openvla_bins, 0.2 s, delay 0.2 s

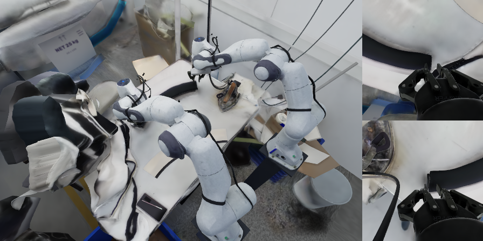R 115 -299 1446, 2 57 82, -99 11 -5, 36. L -289 -1 1249, 1 56 83, -29 79 -54, 35. Camera 1139, 0 -56 -83

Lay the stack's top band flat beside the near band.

128 130 132 128 128 128 103 128 130 132 128 128 128 101
